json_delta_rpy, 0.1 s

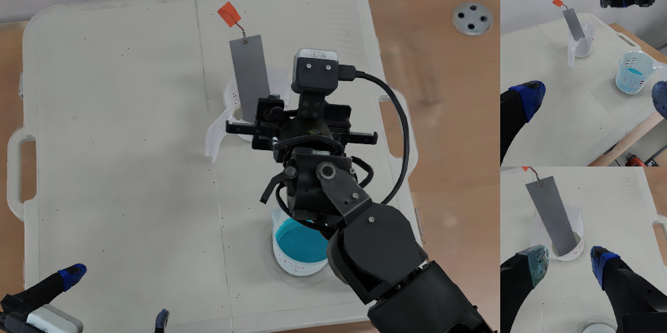R 424 -84 177, 77 -3 -63, -14 -98 -13, 35. L 210 124 225, 78 -56 -28, -57 -82 6, 93. Camera 58 12 913, 37 -4 -93, -12 -99 0

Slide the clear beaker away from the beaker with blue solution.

{"right": {"position": {"x": 0.5, "y": -0.2, "z": -0.2}}}
